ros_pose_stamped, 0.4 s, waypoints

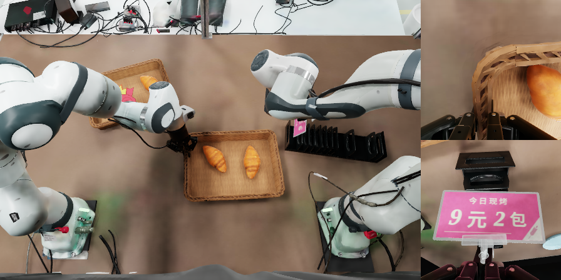R 328 -390 241, -4 -67 -75, 99 -15 8, 8. L 249 84 42, -33 -20 -92, 6 -98 19, 13. Camera -180 -18 1075, 43 0 -90, 0 -100 0
right_pose: {position: {x: 0.3283, y: -0.3902, z: 0.2413}, orientation: {x: 0.717, y: 0.599, z: -0.244, w: 0.260}}
right_gripper: {position: 0.0077}
left_pose: {position: {x: 0.2491, y: 0.0841, z: 0.0422}, orientation: {x: 0.980, y: 0.012, z: -0.172, w: 0.099}}
left_gripper: {position: 0.0128}

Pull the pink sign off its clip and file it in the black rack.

right_pose: {position: {x: 0.3293, y: -0.4056, z: 0.2438}, orientation: {x: 0.698, y: 0.620, z: -0.271, w: 0.233}}
right_gripper: {position: 0.0000}
left_gripper: {position: 0.0000}
